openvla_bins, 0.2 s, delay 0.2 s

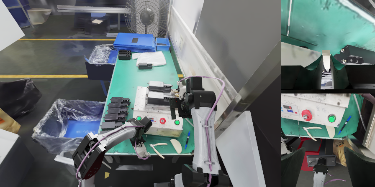R 209 120 645, -2 28 96, 100 -5 4, 87. L -50 290 824, -7 60 80, -89 33 -32, 15. Camera 863, -2 -69 -73

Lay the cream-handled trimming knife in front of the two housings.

132 161 143 138 124 127 174 109 153 116 128 98 91 0
